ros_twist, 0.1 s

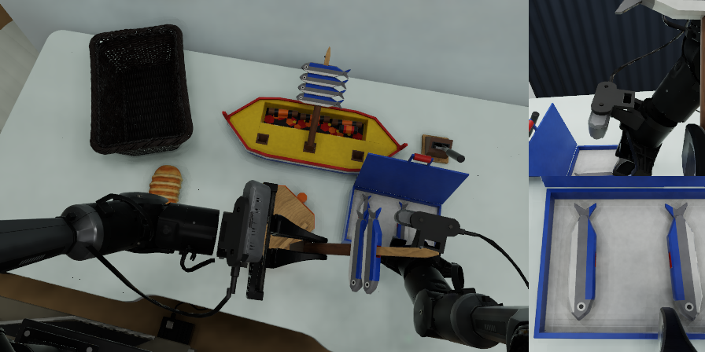R 328 -229 76, 56 3 -83, 1 -100 -3, 30. L 235 -56 298, 12 -98 -17, -98 -9 -15, 14. Camera 116 -16 823, 36 8 -93, 23 -97 0

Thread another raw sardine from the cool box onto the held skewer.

right_twist: {linear: {x: 0.003, y: 0.000, z: 0.004}, angular: {x: 0.00, y: -0.01, z: 0.02}}
right_gripper: {position: 0.032}
left_twist: {linear: {x: -0.025, y: -0.012, z: 0.017}, angular: {x: -0.06, y: 0.31, z: 0.12}}
left_gripper: {position: 0.000}
